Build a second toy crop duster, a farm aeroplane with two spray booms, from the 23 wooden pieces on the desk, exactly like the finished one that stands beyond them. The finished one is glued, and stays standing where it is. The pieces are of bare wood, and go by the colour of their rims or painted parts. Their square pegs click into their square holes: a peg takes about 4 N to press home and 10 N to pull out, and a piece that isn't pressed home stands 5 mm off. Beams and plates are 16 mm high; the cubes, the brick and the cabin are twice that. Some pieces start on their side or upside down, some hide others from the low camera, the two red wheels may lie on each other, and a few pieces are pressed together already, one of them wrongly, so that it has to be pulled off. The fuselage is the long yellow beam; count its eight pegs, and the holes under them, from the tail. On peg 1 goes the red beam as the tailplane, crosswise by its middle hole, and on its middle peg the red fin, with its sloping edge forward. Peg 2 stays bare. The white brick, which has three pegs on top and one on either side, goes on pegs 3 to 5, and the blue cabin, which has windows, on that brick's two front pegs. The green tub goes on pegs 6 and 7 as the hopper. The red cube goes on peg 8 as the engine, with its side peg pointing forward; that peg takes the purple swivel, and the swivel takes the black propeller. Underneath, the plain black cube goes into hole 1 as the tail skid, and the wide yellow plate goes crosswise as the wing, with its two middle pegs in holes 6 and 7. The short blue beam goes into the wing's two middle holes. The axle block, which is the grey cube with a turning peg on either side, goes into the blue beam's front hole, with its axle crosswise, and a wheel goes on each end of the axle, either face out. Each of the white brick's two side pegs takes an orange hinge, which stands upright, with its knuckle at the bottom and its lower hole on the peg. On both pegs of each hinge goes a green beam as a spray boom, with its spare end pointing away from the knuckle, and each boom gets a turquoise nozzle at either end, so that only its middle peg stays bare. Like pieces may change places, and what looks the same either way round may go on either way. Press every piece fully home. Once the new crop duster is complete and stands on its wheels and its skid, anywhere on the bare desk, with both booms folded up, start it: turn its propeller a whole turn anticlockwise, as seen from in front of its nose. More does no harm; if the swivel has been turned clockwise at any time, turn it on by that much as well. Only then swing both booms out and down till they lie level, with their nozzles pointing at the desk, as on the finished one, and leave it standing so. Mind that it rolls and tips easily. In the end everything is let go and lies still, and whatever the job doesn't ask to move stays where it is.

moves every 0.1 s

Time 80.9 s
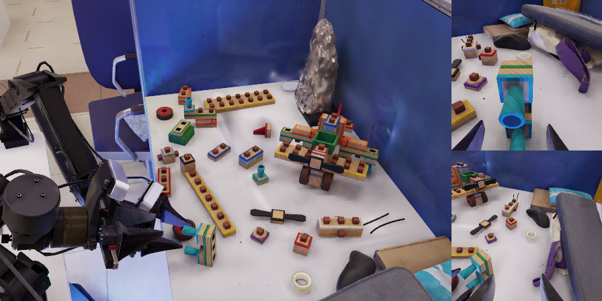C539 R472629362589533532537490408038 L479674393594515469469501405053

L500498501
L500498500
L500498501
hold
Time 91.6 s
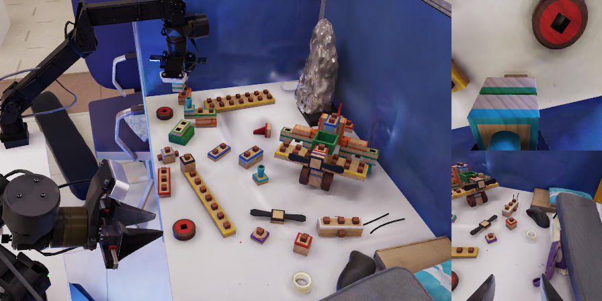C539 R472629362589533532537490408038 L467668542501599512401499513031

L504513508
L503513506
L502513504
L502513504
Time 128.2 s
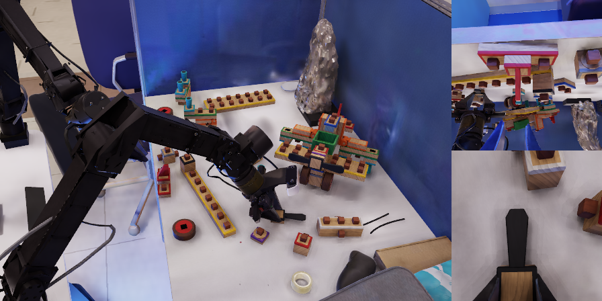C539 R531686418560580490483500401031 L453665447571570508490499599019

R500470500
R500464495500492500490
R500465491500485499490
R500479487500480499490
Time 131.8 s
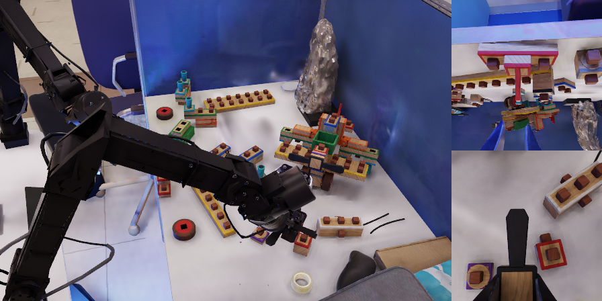C539 R529670398536579549581500441030 L453665447571570508490499599019

R485510510
R484512513
R488509511500501499490
R493506507
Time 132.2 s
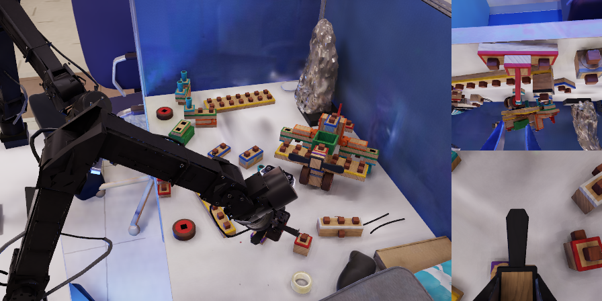C539 R522675403534580550582502442030 L453665447571570508490499599019

R495504505
R497504503
R497504503
R498503503
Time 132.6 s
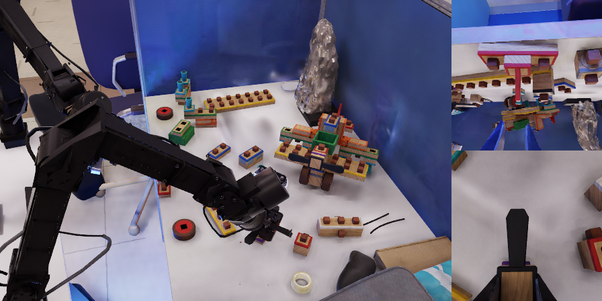C539 R519677405534580550582501442030 L453665447571570508490499599019

R498502503
R500501501
R501503500
R502505499
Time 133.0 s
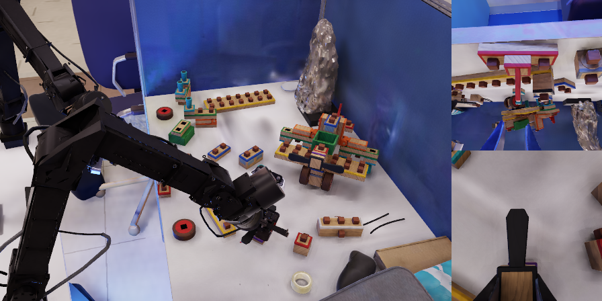C539 R518678406534579550582501442031 L453665447571570508490499599019

R503504499
R503502499
R503501498
R503502498
R502502498
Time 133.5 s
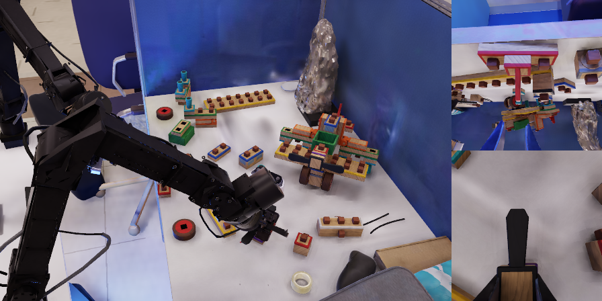C539 R518679406535579550581501442031 L453665447571570508490499599019

R502502498
R502502499
hold
hold
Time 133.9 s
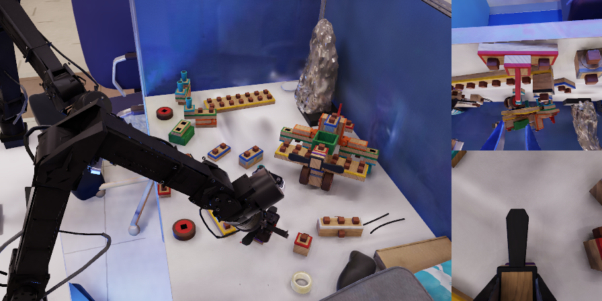C539 R519679406536579549581500441031 L453665447571570508490499599019

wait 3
R501500500
R501500500
R500501500
R500502500
R500502500
R499503499
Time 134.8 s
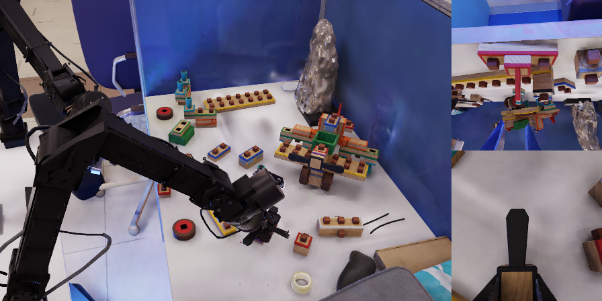C539 R519679406536579549581500441031 L453665447571570508490499599019

R499503499
R499504499
R498504500
R498505500
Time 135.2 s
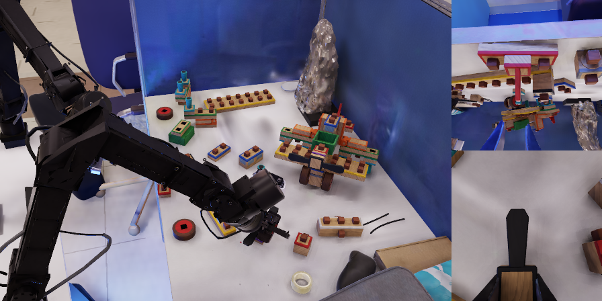C539 R520680406537579549581499441031 L453665447571570508490499599019

R498507499
R498506499
R496506498
R496506498
R496506498
R496506498
R496506498
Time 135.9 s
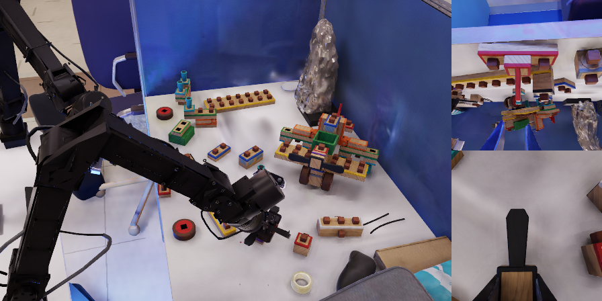C539 R520680406537578550581499441031 L453665447571570508490499599019

R496506498
R497506498
R497505498
R497505498
R497505498
R497505498
R497505498
R497505498
R497505498
R497505498
R497505498
R496502498
R496500498
R496499498
R496497498
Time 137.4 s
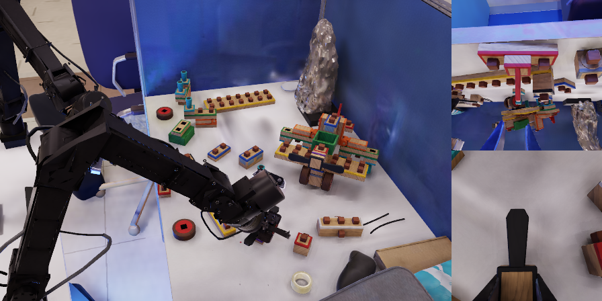C539 R520680406537578550581500441031 L453665447571570508490499599019

R496497498
R497497498
R499498499
R501495502
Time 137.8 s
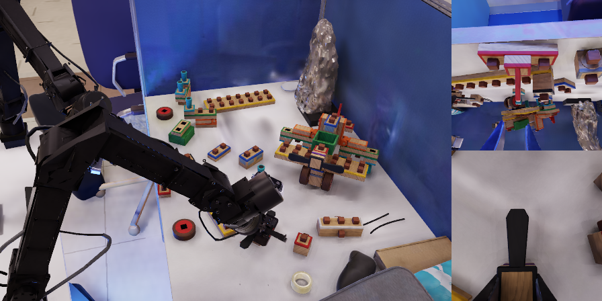C539 R518681405534581548580501441031 L453665447571570508490499599019

R504493503502499497490
R504494503502499497490
R504495503502499497490
R504495503502499498490
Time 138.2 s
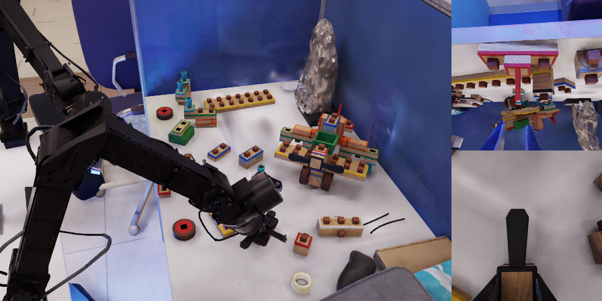C539 R518681405535581548580501441031 L453665447571570508490499599019

R504496503502499498490
R503497503
R503498503502499498490
R504499503502499498490
R504499503
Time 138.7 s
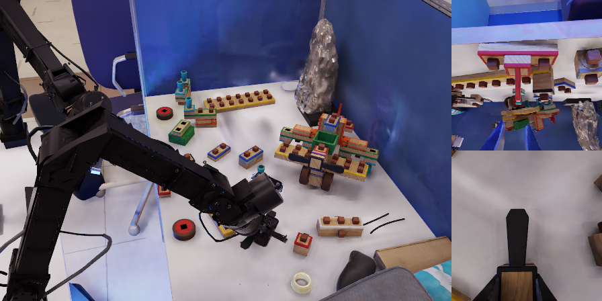C539 R518682405535580549581501441031 L453665447571570508490499599019

R503498502
R503497502
R503496502
R503496502
R503497502
R503497502
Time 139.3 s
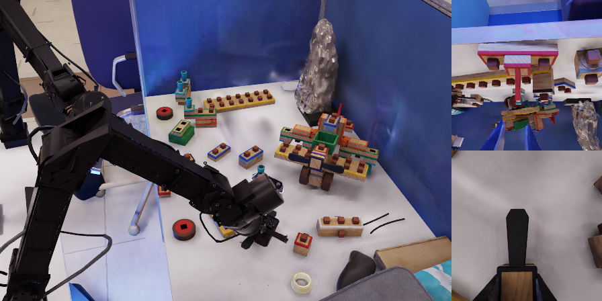C539 R519682405535579550581501441031 L453665447571570508490499599019

R502498501
hold
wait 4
R499503499
R497508498499501501490
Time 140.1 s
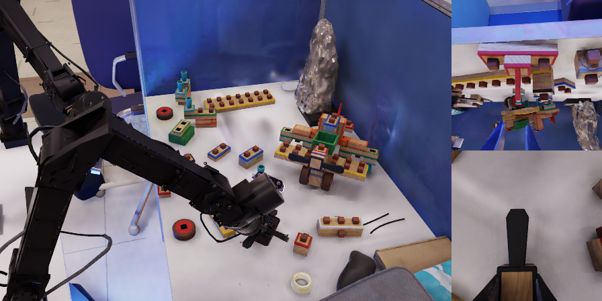C539 R519681406536579550581500441031 L453665447571570508490499599019

R495511498498501502490
R494512496497501504490
R492512496497501505490
R491512495497501505490
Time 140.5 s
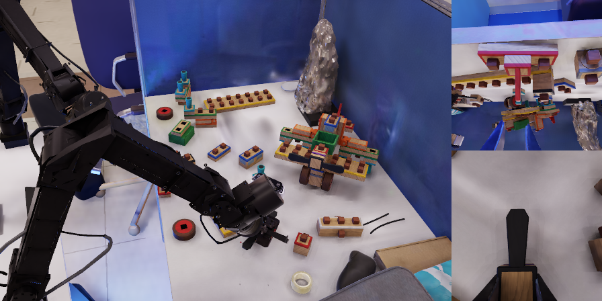C539 R519683406536579550581500441031 L453665447571570508490499599019

R491513495497501505490
R490514495497501506490
R491513495497501505490
R491512495497501505490
R494508497498501503490
R497504498499501502490
R498501499499501501490
R500499500500500500490
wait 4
R499500499499501500516
R499500499499501500516
R499500499500500500514
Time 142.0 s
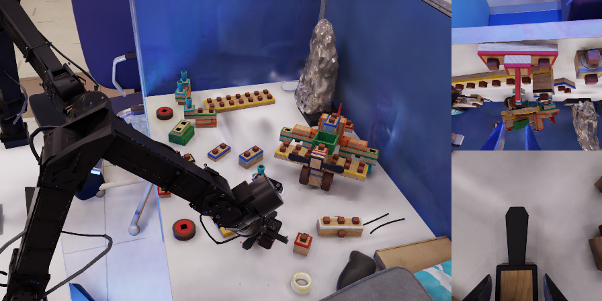C539 R519683405536579549581500441044 L453665447571570508490499599020

hold
R500498501
R500498501
hold
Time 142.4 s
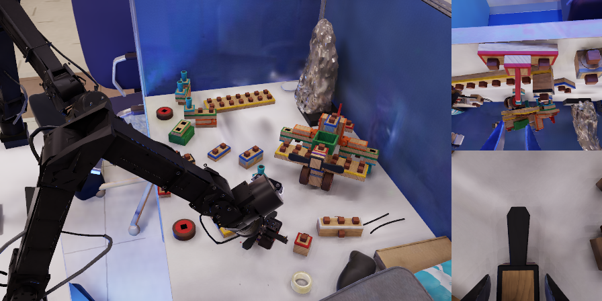C539 R519683406536579550581500441045 L453665447571570508490499599020

R497491497
R494484492
R490471485
R486463480
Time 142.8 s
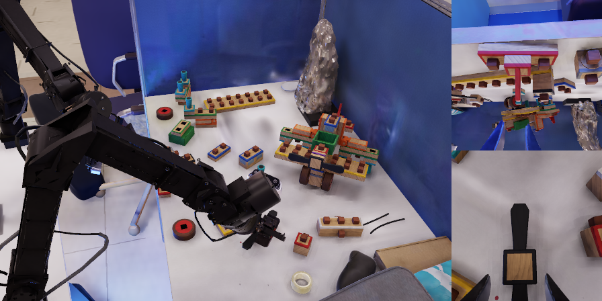C539 R517678403536579550581501441045 L453665447571570508490499599020

R489475487
R494491495
R497503500
R499502500
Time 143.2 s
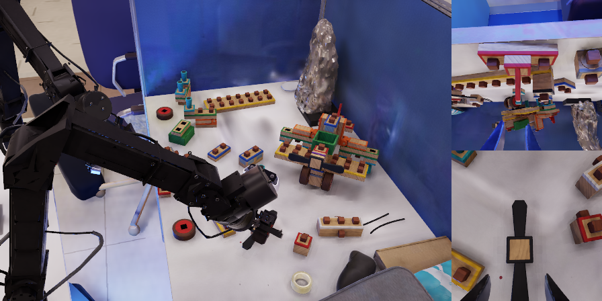C539 R514671399536579550581500441045 L453665447571570508490499599020

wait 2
R499495514502504498500
R498489528504509495500
R500483535506511493500
R504483535507514491500
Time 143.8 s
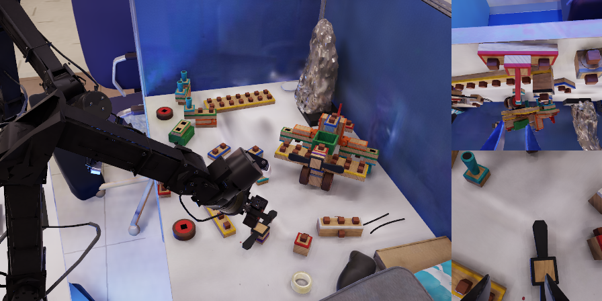C539 R512669410543575551577500436045 L453665447571570508490499599020

R504488534507515491500
R504490533506514492500
R505491533507515491505
R505493534507516491505
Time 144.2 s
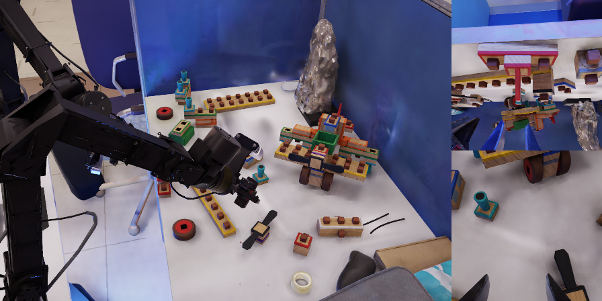C539 R512667423557567548566498425048 L453665447571570508490499599020

R504497532507515492500
R504500532507514492500
R504503531507515492500
R504505530507514492500
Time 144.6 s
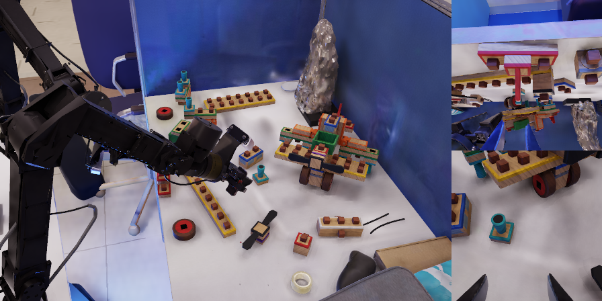C539 R510670436568560543555497416050 L453665447571570508490499599020

R505499519506510494500
R507500512505509494500
R508503509504508495500
R505508510503507496500
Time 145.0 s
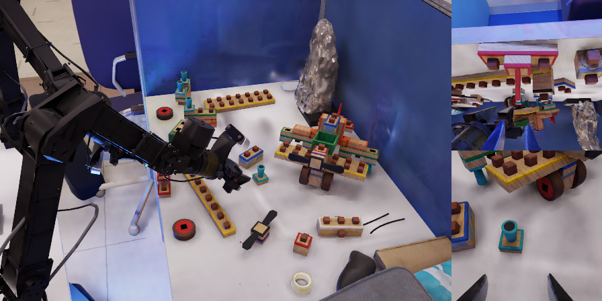C539 R511673441573556539549498413050 L453665447571570508490499599020

R504504509503505496500
R505501507504505495500
R506499505503505496500
R505499504503505496500
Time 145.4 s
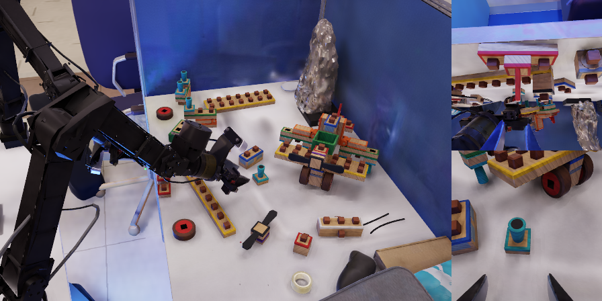C539 R511677445575554538546499411050 L453665447571570508490499599020

R505500504503504497500
R504500504503504497500
R504500504502504497500
R505497503502504497500
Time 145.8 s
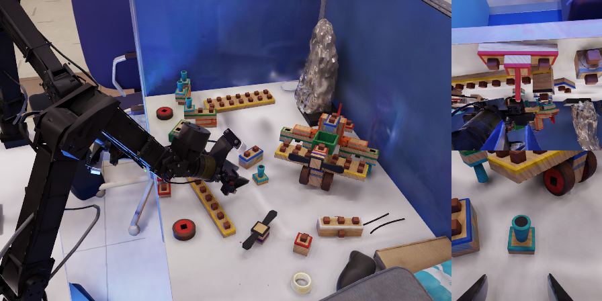C539 R511679446576553537544499410050 L453665447571570508490499599020

R505495501502503497500
R505494499502503497500
R505494499502503497500
R504495499501503498500
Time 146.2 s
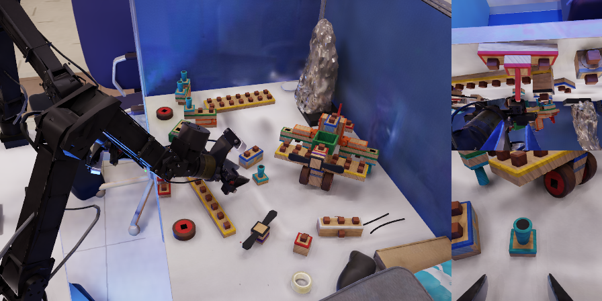C539 R511679447577552537543499410050 L453665447571570508490499599020

R504496499501502498500
R503496499
R502497500
hold
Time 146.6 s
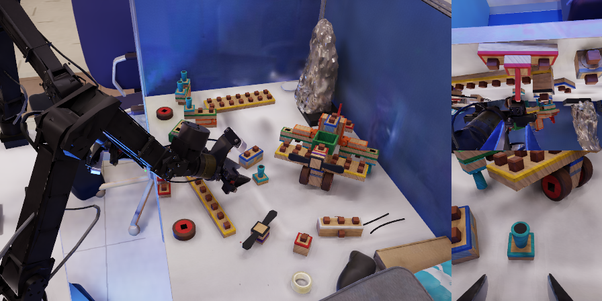C539 R512678446578550536542500409050 L453665447571570508490499599020

hold
hold
hold
R508506504
R515511507
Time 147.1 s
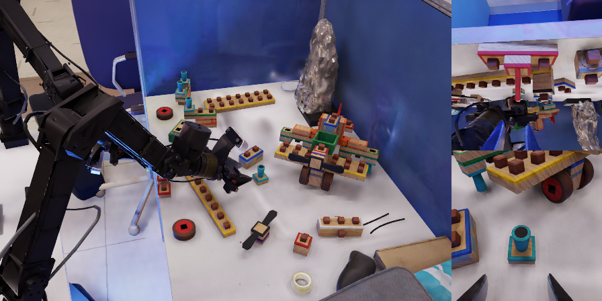C539 R513678447579550536542500409050 L453665447571570508490499599020

R514512506
R512510506
R510508507500500500500
R508508506
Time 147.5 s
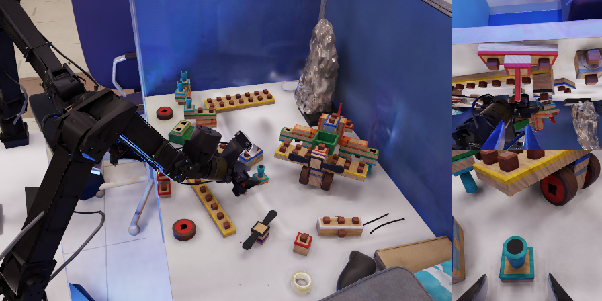C539 R519683449579550535541500409050 L453665447571570508490499599020

R506507504
R505505503
R505505503
R505506503
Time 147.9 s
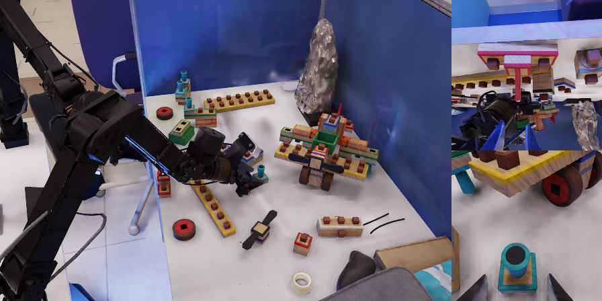C539 R520684450580550535540500408050 L453665447571570508490499599020

R505506504
R503504503
R501502502500499501496
R500502501
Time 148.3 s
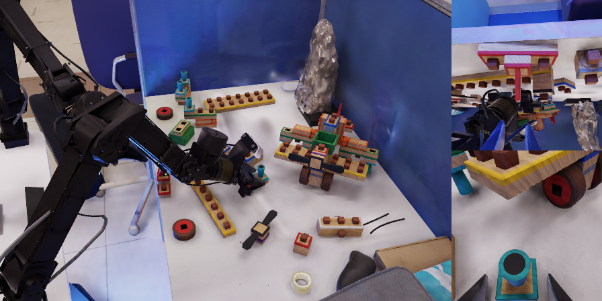C539 R522685451580549535540500408048 L453665447571570508490499599020

R499502501
R498503500
R498503501
R499502500
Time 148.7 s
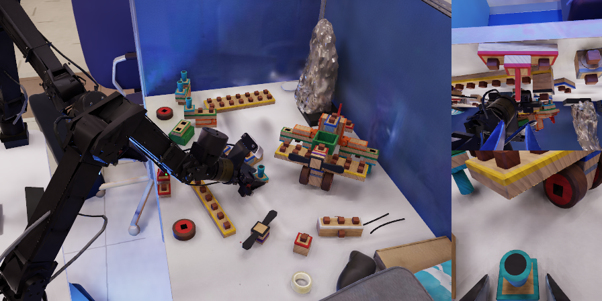C539 R522686451579550535541500409047 L453665447571570508490499599020

R499502500500499500460
R500501500500499500460
R500500500500500500467
R500501500500500500470
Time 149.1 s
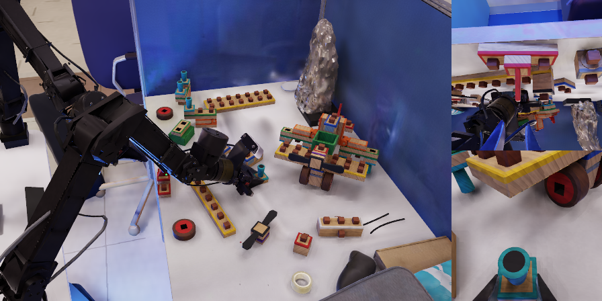C539 R522686451579550536541500409031 L453665447571570508490499599020

R500500500500500500470
R500500500500500500470
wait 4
R500485500 L496496513496497499500
R500470500 L492492526493493498500
R500473500 L494491520493494498500
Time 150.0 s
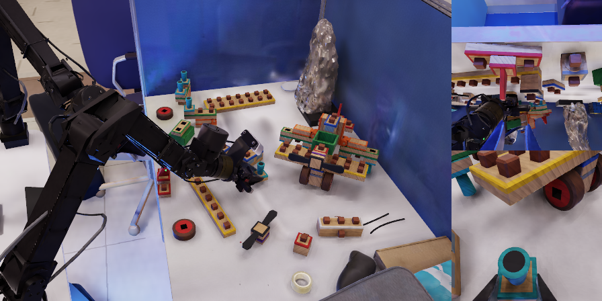C539 R522681451579551535541500409031 L451664453571570509485503599020

R499467506501497499490 L496490517493494498500
R494468508500495500490 L493492519492494498500
R494464510500494499490 L493492521492493498500
R492463517501491499490 L497495511495496498500
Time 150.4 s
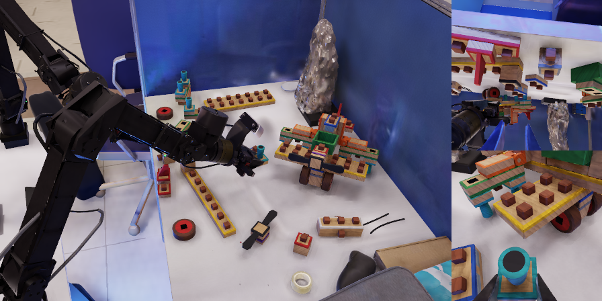C539 R521671454577550540546500411031 L449661460572569509477511597020

R488468521500488500490 L500497501497499499500
R486468523500486500490 L500498499
R483471528500483499490 L500498499
R481476531500481499490 L500498499
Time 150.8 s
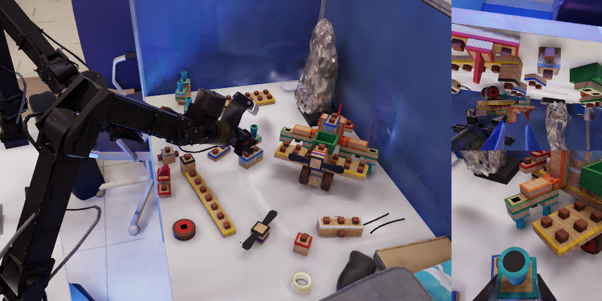C539 R516662463568551553561501421031 L449661460572569509477512597020

R484484524500485499490
R484487526500484499490
R483488530500482499490
R486491524500486499490
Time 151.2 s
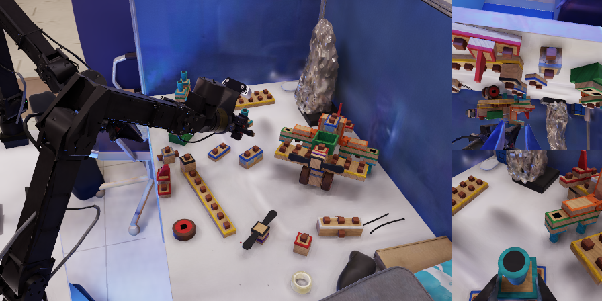C539 R511657473557550566576501435031 L449661460572569508477513597020

R483496525499485500490
R482497529499482500490
R485496523500486500490
R483497524500485499490
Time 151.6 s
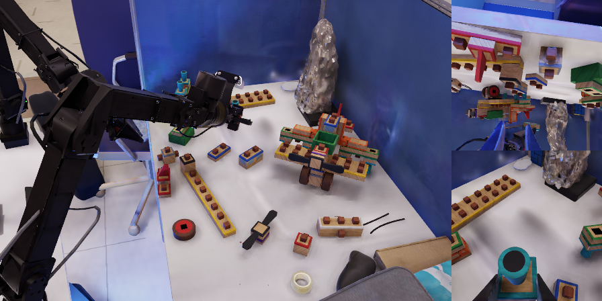C539 R506657481545550574585501448031 L449661460572569508477513597020

R482498529500482499490
R485498523500485500490
R482499524500484500490
R481499528500482499490
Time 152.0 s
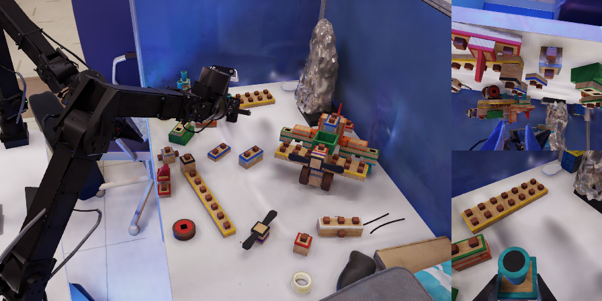C539 R501657491529550582594500466031 L449661460572569508477513596020

R484499522500486499490
R482502521499486500490
R485500522500486500490
R484501522500485500490
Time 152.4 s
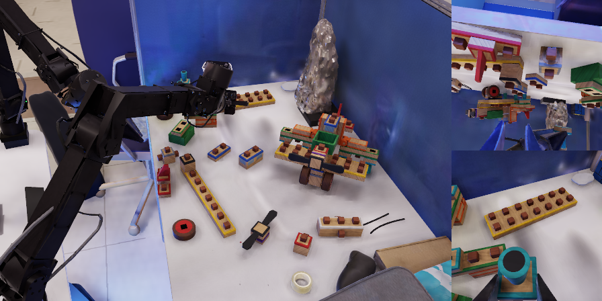C539 R497658499515550585598500483031 L449661460572569508477513596020

R487501513500490500490
R489501510500492500490
R492500511500492500490
R491501511500492500490
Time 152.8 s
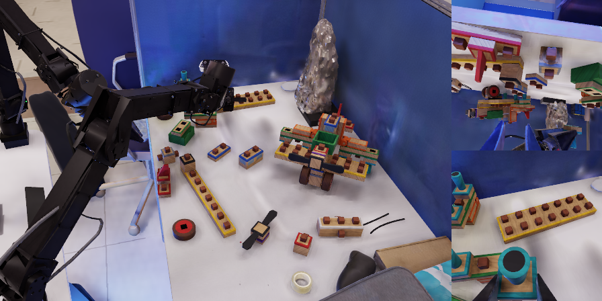C539 R494659504507550586600500492031 L449661460572569508477513596020

R489502509500493501490
R491500508500494500490
R492499508501494500490
R492499507500494500490
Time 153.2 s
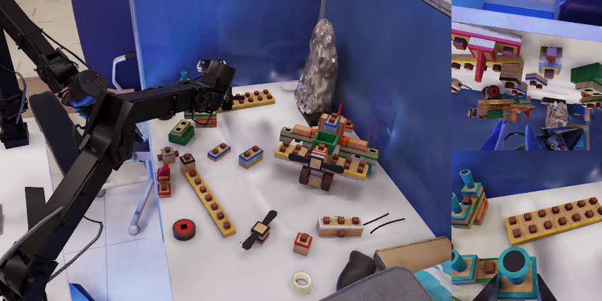C539 R492660506502550586600500498031 L449661460572569508477513596020

R492500507500494501490
R493499505500495501490
R494498503500497500490
R496498501
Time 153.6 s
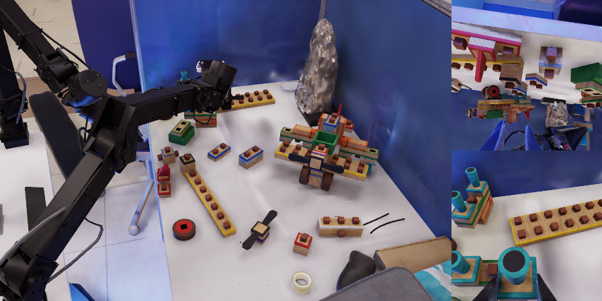C539 R491662508498551586600500502031 L449661460572569508477513596020

R497496501
R497496501
R498496501
R498496501
R498497501
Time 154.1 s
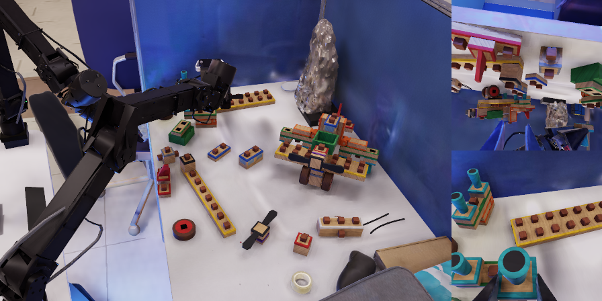C539 R491661508498551586600500503031 L449661460572569508477513596020

R498498500
hold
hold
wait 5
R501507505
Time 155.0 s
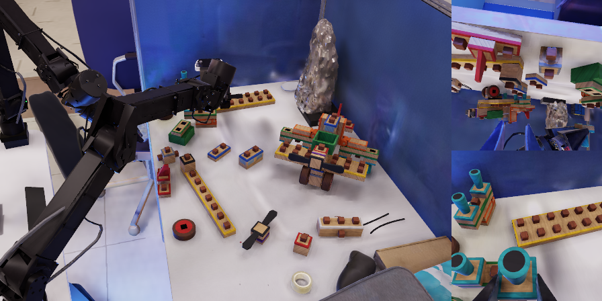C539 R490661509497550586600500503031 L449661460572569508477513596020

R500513508
R500517509500499501490
R500519507
R501515506
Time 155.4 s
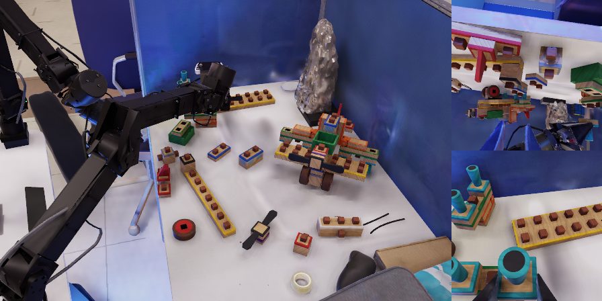C539 R490665511496550587600500504031 L449661460572569508477513596020

R501512505
R500512505
R500513504
R501511503
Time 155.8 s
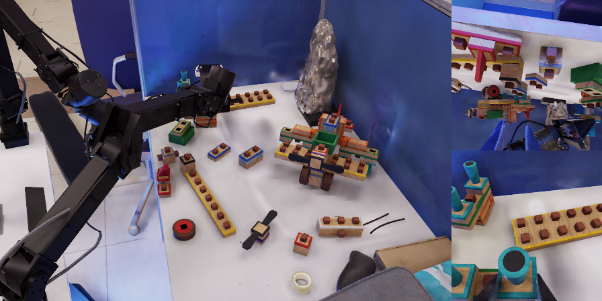C539 R490667513496550587600500505031 L449661460572569508477513596020

R501510502
R502511501
R501510501
R501509500
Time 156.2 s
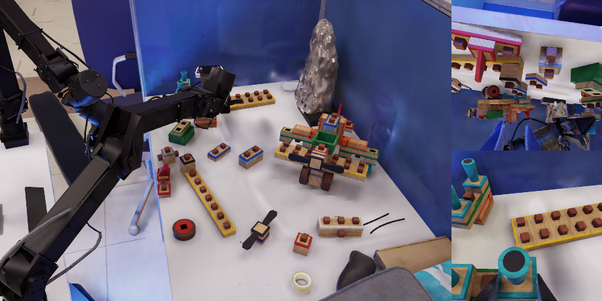C539 R490668513496550587600500505031 L449661460572569508477513596020

R501508500
R502506501
R502505501
R501505501
